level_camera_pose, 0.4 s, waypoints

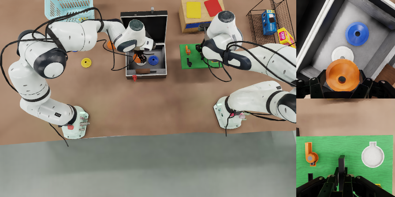R 334 1025 500, 0 100 0, 100 0 4, 13. L -73 1119 512, -2 100 -2, 56 -1 -83, 76. Camera 1217, -1 98 20, 100 1 0
R583756375500600500600500504013 L482780378498600498556499417076

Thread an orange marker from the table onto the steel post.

R583756375500600500600500504000 L484788381500600500556500417035
